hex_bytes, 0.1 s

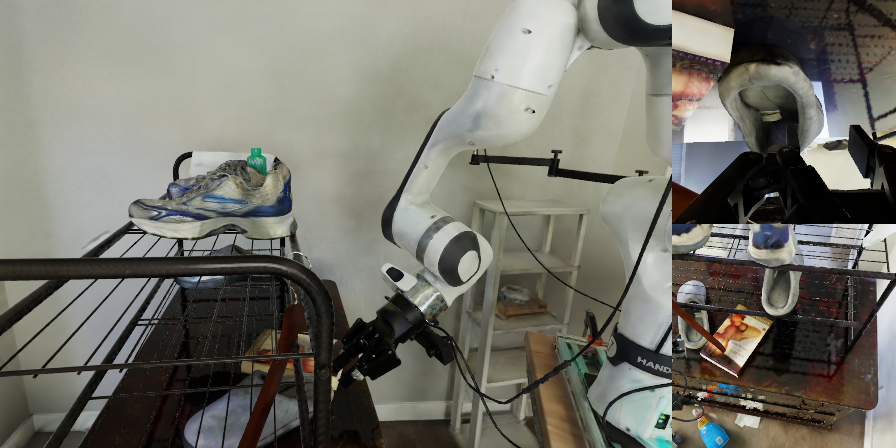R 30 424 555, -73 61 -32, 35 -7 -93, 42. Camera 512, 1 27 96, 100 -5 0

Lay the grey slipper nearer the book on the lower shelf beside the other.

800800800800800800878
